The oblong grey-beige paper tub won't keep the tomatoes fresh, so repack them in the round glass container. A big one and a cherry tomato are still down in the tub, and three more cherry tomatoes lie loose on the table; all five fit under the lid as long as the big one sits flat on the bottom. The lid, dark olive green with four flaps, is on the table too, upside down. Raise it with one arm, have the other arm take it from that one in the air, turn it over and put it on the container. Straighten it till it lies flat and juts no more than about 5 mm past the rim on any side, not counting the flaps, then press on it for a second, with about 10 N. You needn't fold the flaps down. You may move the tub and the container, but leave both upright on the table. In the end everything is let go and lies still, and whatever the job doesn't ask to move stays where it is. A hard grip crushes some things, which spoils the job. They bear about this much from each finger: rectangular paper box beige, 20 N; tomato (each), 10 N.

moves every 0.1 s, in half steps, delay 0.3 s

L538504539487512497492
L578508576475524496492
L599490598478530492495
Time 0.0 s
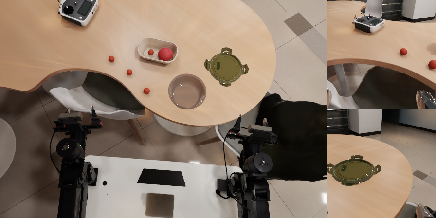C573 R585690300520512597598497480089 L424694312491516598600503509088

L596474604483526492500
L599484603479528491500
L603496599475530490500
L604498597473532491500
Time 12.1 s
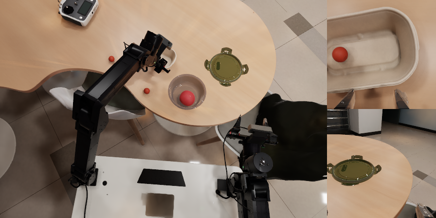C573 R585690300520512597598497480089 L496706371519587546582512444039

L485494516504484501500
L492492509503494500500
L494490511506496499500
L494492511506496499500
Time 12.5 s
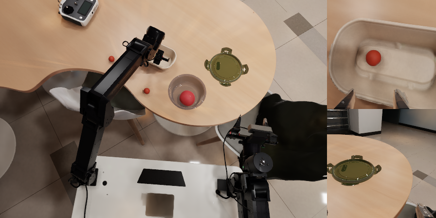C573 R585690300520512597598497480089 L490707379502586551594517469039

L494490511506498499500
L495488509
L498490506
L500492503
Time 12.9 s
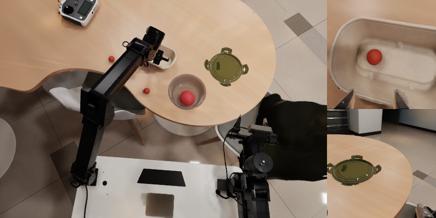C573 R585690300520512597598497480089 L489707379501586552594517470039

L500494500
L500496500
hold
hold
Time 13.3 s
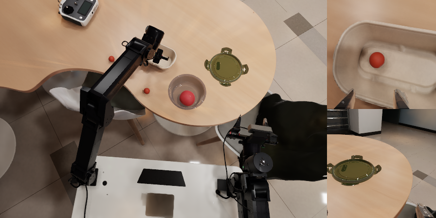C573 R585690300520512597598497480089 L489706380501585553594517471039

hold
L500524516496508502500
L498548532492518501500
L497568536489520501500
L498572532489518504500
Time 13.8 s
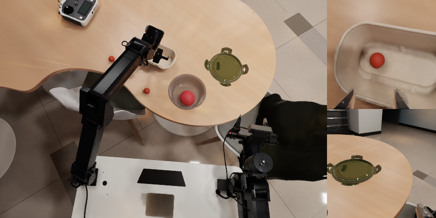C573 R585690300520512597598497480089 L489706380502585553594517471039

L506562528493512502500
L510556523496508499500
L508552519
L506546521
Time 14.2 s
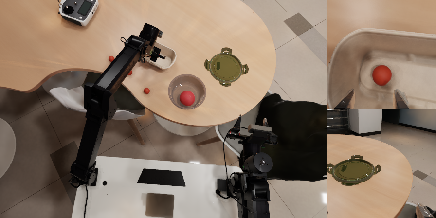C573 R585690300520512597598497480089 L487716387505587550591517462039

L503528513500500500495
L503514503500500500495
L504506501498502499495
L503506500498502499495
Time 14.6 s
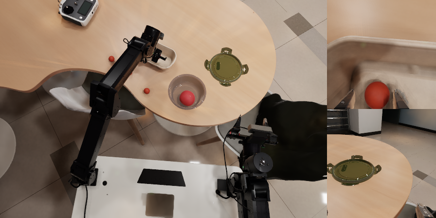C573 R585690300520512597598497480089 L488724391506587548590516460038

L503508497497502500495
L503510497497502500495
L500508497497500500495
L501506498497500500495
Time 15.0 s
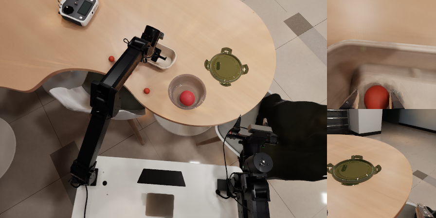C573 R585690300520512597598497480089 L488724392506587549590516460031

L501502498500500500495
L501502498500500500495
L500500500500500500495
L500496500500500500495
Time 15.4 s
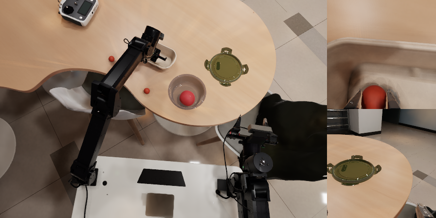C573 R585690300520512597598497480089 L488725391506588548590516460024

L500496500500500500495
hold
hold
hold
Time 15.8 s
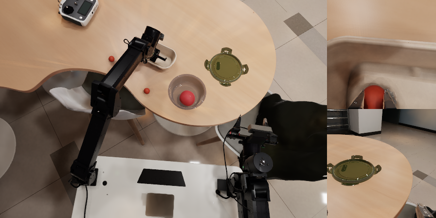C573 R585690300520512597598497480089 L488725391506588548590516460018

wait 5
L497452475
L494406447
L510384421500514503500
L530392409498526506500
L555442390490546515500
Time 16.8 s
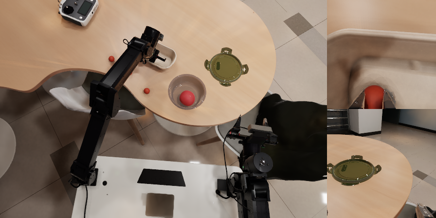C573 R585690300520512597598497480089 L487721388505588546590516460018

L571476380487562523500
L582490376484572526500
L582488376486572524500
L578486378487572526500
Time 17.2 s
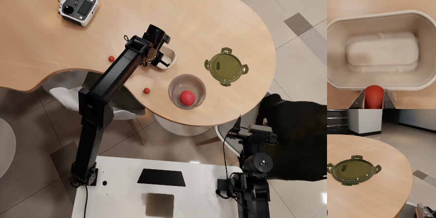C573 R585690300520512597598497480089 L495703371510590544580519443018

L578482381488572524500
L566486396489562520500
L552498413488552518500
L523508452491530514500
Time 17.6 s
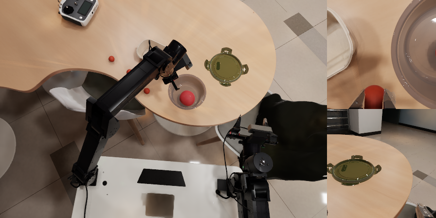C573 R585690300520512597598497480089 L511701348513594530542522412018

L502508481495512509500
L494506498
L494506501
L496506499
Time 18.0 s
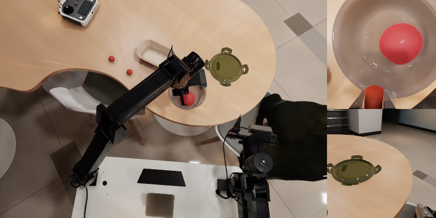C573 R585690300520512597598497480089 L520699334512597522514520403018

L496506499
L497506500
L497504500
hold
hold
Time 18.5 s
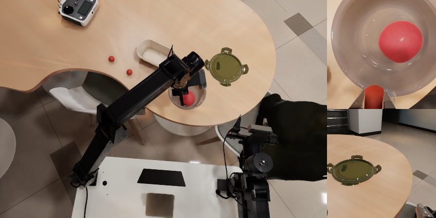C573 R585690300520512597598497480089 L520699334511597521514520403018

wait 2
L502528504488512498500
L502560510476524498500
L502580510472526500500
L503578503476524501500
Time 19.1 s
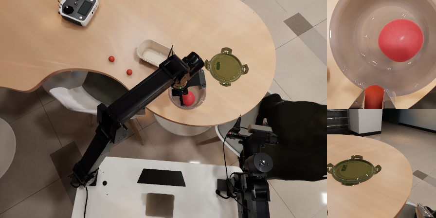C573 R585690300520512597598497480089 L520700334511597520512519403018

L509564495484516500500
L513558493491508498500
L513550497
L511544499
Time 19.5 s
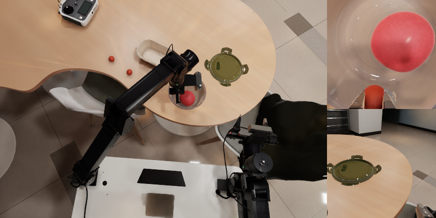C573 R585690300520512597598497480089 L519713337511599505500505400018

L510524498
L508510496
L508502496
L507502495
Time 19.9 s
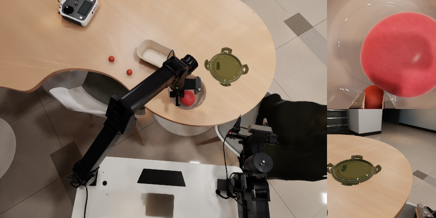C573 R585690300520512597598497480089 L520722337511599502498503400018

L507502495498502499515
L505502494498502499515
L504500495498502499509
hold
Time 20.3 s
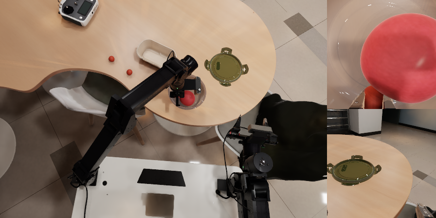C573 R585690300520512597598497480089 L520723337511599503498503400020

hold
hold
hold
hold
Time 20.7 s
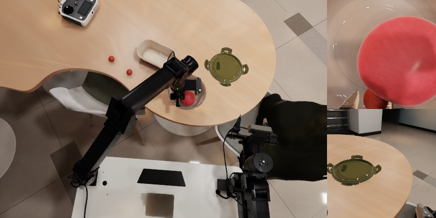C573 R585690300520512597598497480089 L520723336512599502497502400032

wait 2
L494450501505498494500
L487400500512498489500
L460382501514476483500
L435400504512456482500
L416454509504434488509
L412488514500424490509
L412506511499420492505
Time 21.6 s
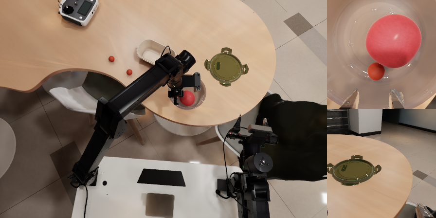C573 R585690300520512597598497480089 L516707335519598508504507400032

L412508511499418492500
L415504513500420490500
L415506513499424492500
L429504512501436493500
